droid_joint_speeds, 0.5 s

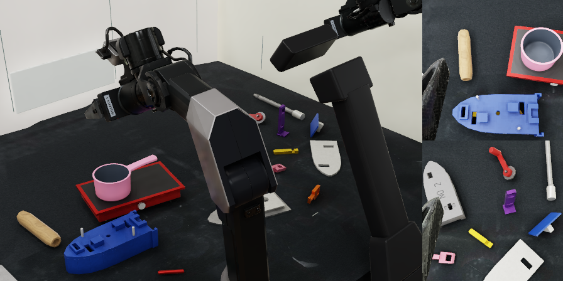R joints 36 63 -87 30 -38 4, 369 -290 335, 86 -3 -51, -4 -100 0, 94. L joints -12 64 -91 30 14 2, 387 303 334, 86 -2 -51, -3 -100 -2, 94. Camera -491 881 843, 64 -60 -49, -68 -73 0

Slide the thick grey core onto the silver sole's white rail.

[0.40, 0.24, -0.45, 0.56, -0.12, 0.54, 0.00, 0.11, 0.14, -0.41, 0.54, -0.27, -0.22, 0.00]
